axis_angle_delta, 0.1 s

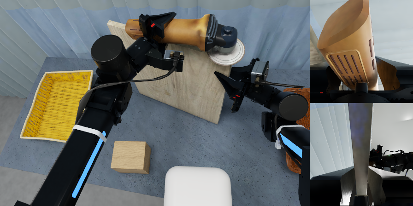R 485 -84 357, 39 87 31, -91 41 1, 17. L 541 35 487, 77 -63 0, -7 -9 99, 49. Camera 139 -18 881, 43 18 -88, 6 -98 -17

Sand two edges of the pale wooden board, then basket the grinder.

right position: 0.4 -0.2 0.5; rotation: 0.77 0.31 -0.56 1.8; gripper: 0.0
left position: -0.4 -0.3 0.0; rotation: 0.00 -0.01 -1.00 2.1; gripper: 0.6
